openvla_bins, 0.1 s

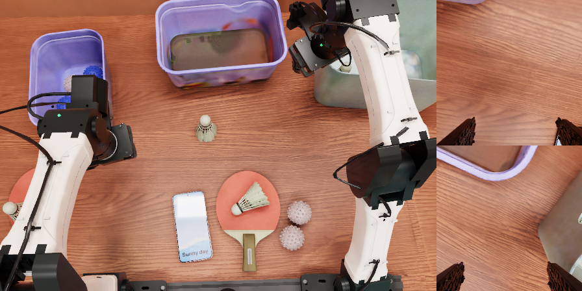R 190 -177 790, -11 13 98, 86 -49 16, 55. L -220 16 805, -1 18 98, 96 -26 5, 56. Camera 893, 0 -35 -94

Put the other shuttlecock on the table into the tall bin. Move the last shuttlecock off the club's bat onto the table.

118 133 130 126 127 124 152 118 132 126 128 125 121 153
